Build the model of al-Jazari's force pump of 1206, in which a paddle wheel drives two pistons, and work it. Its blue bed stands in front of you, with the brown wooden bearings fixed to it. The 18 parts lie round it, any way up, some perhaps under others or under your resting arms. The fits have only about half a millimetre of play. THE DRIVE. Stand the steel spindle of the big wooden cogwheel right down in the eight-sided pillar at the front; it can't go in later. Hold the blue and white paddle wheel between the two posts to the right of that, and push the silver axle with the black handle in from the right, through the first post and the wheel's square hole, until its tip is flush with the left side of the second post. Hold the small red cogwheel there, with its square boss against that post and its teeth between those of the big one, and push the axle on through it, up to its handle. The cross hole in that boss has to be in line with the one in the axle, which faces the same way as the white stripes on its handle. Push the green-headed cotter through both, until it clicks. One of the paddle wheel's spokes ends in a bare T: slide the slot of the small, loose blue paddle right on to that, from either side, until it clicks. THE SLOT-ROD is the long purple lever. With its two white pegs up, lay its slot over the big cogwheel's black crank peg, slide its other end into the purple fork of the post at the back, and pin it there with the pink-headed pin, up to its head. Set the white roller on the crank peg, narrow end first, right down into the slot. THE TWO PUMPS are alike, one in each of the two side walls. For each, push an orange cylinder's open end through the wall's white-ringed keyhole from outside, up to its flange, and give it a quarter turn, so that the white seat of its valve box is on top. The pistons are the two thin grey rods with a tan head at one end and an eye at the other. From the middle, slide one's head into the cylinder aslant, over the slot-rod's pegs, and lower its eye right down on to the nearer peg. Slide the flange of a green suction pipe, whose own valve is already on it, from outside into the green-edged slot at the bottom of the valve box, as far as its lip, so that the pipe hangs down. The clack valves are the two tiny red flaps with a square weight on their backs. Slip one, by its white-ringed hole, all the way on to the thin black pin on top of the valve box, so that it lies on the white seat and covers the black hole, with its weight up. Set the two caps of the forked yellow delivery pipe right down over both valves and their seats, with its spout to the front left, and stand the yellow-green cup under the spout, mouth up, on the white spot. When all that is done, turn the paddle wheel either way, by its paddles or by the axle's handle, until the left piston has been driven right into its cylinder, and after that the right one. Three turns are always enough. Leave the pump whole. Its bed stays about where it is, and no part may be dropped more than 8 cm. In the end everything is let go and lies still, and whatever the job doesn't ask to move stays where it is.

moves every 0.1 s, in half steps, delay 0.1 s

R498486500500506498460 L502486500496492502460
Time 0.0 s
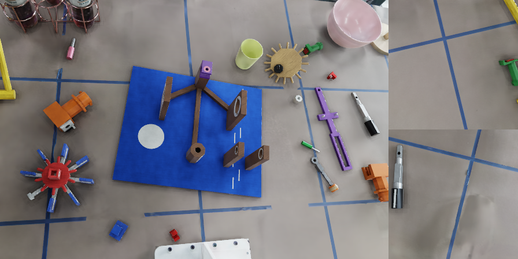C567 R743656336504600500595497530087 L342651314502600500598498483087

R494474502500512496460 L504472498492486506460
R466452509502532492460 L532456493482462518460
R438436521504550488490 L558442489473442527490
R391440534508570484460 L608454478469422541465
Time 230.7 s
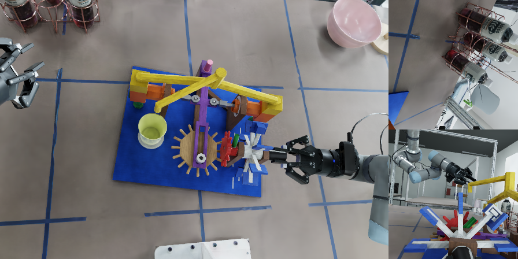C567 R591676304400500509509500600029 L447638339531549582459429558035

R500500500330500515490
R498500500330500515490
R498500500330500515490
R498500500330500515490
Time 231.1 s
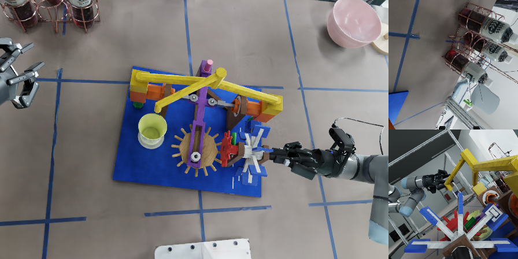C567 R591676304400500508507565576029 L447638339531549582459429558035

R498498500330500515490
R498498500328500515490
R498498500328500517490
R498498500328500517490
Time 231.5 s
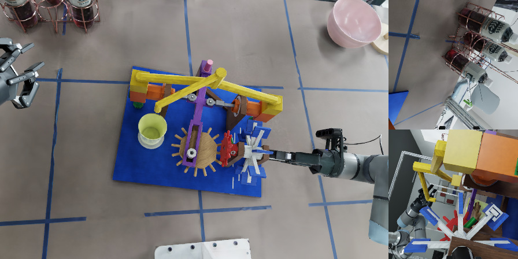C567 R591676304400500508502599514029 L447638339531549582459429558035

R498498500328500517490
R498498500328500517490
R498498500328500517490
R498498500326500516490
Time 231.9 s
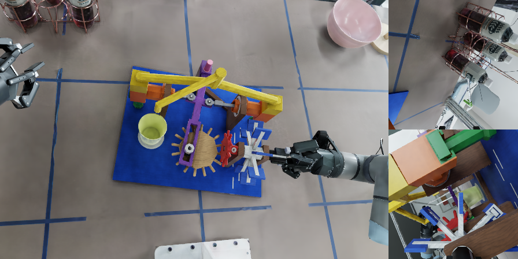C567 R591675304400500508495584446029 L447638339531549582459429558035

R498498500326500516490
R498498500326498514490
R498498500326498516490
R498500500326498516490
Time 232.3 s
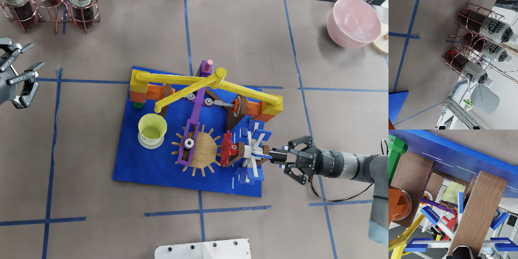C567 R591675304400500509491528404029 L447638339531549582459429558035

R498500500324500516490
R498500500324500516490
R498500500324500514490
R498500500324500514490
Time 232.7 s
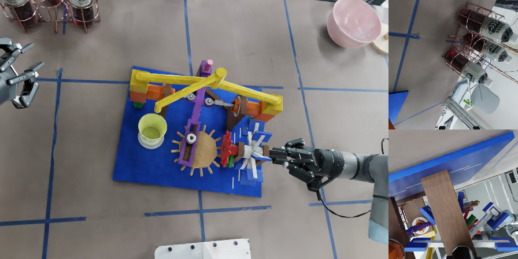C567 R591675304400499509492450414029 L447638339531549582459429558035

R500500500322500516490
R500498500322500516490
R500498500322500516490
R500498500322500516490
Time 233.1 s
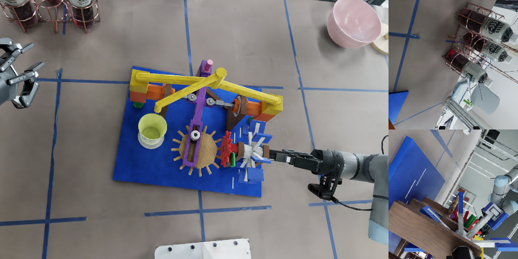C567 R591675304400500509497405468029 L447638339531549582459429558035

R500498500322500516490
R498500500322500516490
R498500500320500516490
R498500500320500516490
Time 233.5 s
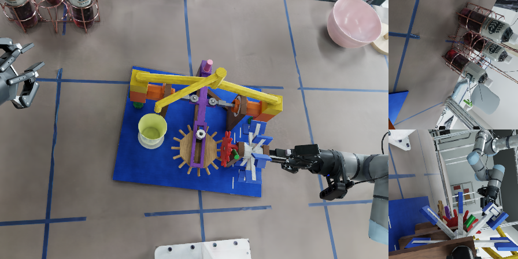C567 R591675304400500509502404529029 L447638339531549582459429558035

R498500500320500516490
R498500500320500516490
R500498500320500516490
R500498500318500516490
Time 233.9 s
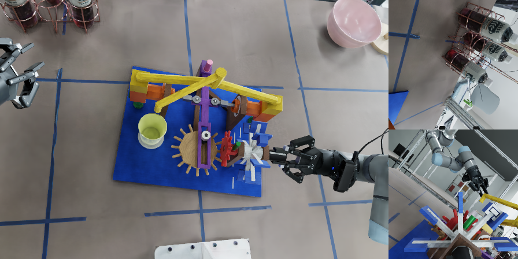C567 R591676304400501509507447584029 L447638339531549582459429558035

R500498500318500516490
R500500500318500516490
R500500500318500516490
R500500500318500516490
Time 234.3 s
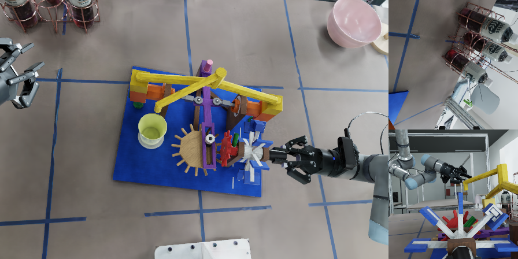C567 R591675304400501508509516598029 L447638339531549582459429558035

R500500500318500516490
R498500500320500516490
R498500498320500516490
R498500498338500515490
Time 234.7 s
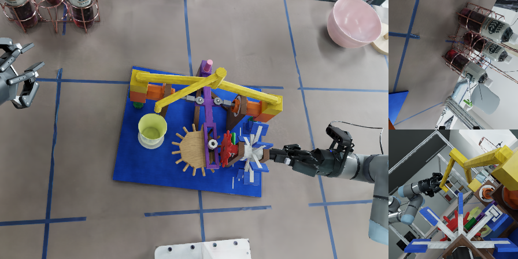C567 R591675304400500508505577564029 L447638339531549582459429558035

R498500498354500513490
R498500498386500510490
R498498498414500508490
R498498498446500505490
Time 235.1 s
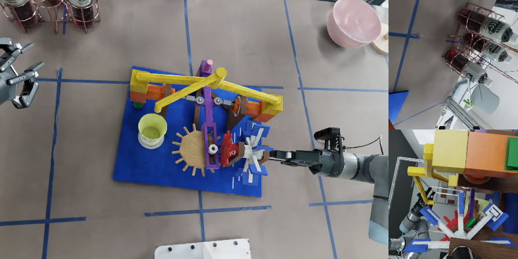C567 R591676304400500508501600508029 L447638339531549582459429558035

R498498498468500503490
R498498498484500502490
R498498498494500500490
hold
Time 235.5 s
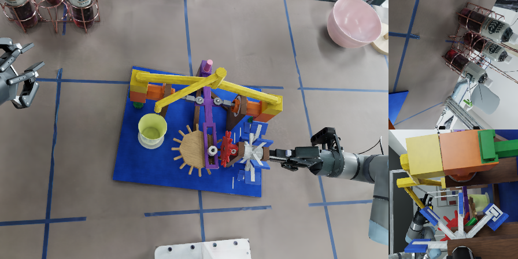C567 R591675304400500508499599490029 L447638339531549582459429558035

hold
hold
hold
hold
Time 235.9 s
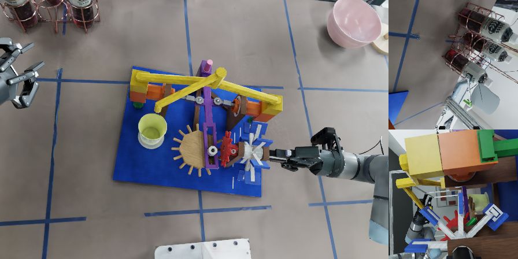C567 R591675304400500508499599489029 L447638339531549582459429558035

R498500500500500502517
R500500500500500502517
R500500500500500502517
R500500500500500502517
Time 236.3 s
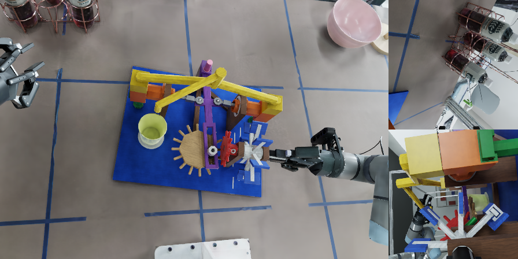C567 R591675304400500508499599489032 L447638339531549582459429558035

R512502500500500500512
R524504500
R550504497
R576504496
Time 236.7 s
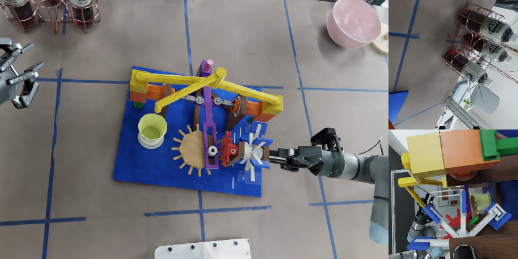C567 R592675304400499508498599490046 L447638339531549582459429558035

R594502494
R606502494
R592500494
R576500496
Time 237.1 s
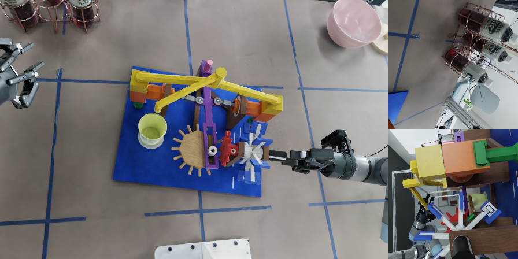C567 R601675303400499508498599490046 L447638339531549582459429558035

R552500497
R534502501
R520502500
R512502502
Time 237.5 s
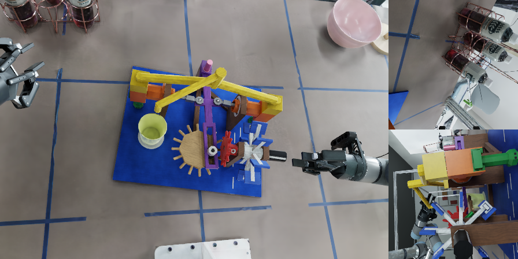C567 R608675302400499508498599490046 L447638339531549582459429558035

R508502502
R506502502
R504502502
hold
